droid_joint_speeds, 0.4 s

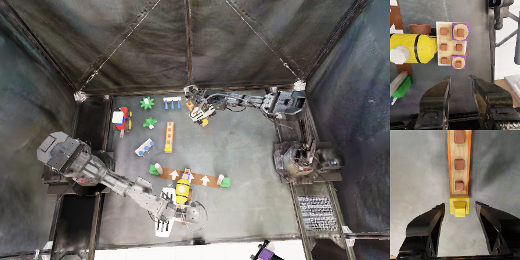R joints -29 29 -4 -1 63 30, 232 -58 34, 1 1 -100, 53 -84 0, 47. L joints -30 13 -2 0 78 -23, -203 112 151, -1 0 -100, -99 14 1, 28. Camera -276 10 1033, 42 -2 -91, -5 -100 0

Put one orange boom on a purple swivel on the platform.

[0.00, -0.02, -0.01, 0.00, 0.03, 0.00, 0.27, 0.05, -0.01, 0.03, 0.01, 0.00, -0.02, 0.12]
